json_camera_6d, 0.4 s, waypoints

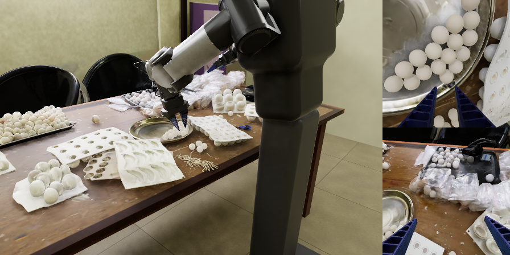R 114 -284 1437, -68 31 66, 59 -31 75, 103. L -42 -2 1290, 25 84 48, 86 -42 29, 30. Camera 543, 0 -92 -38
{"right": {"position": [0.114, -0.284, 1.437], "rotation": [-0.441, -0.897, -0.027, 0.587, -0.311, 0.747], "gripper": 0.103}, "left": {"position": [-0.042, -0.002, 1.290], "rotation": [-0.443, -0.341, 0.829, 0.862, -0.418, 0.288], "gripper": 0.030}}

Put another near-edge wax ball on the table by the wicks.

{"right": {"position": [0.114, -0.284, 1.437], "rotation": [-0.441, -0.897, -0.027, 0.587, -0.311, 0.747], "gripper": 0.103}, "left": {"position": [-0.035, 0.022, 1.305], "rotation": [-0.446, -0.342, 0.827, 0.860, -0.420, 0.290], "gripper": 0.029}}
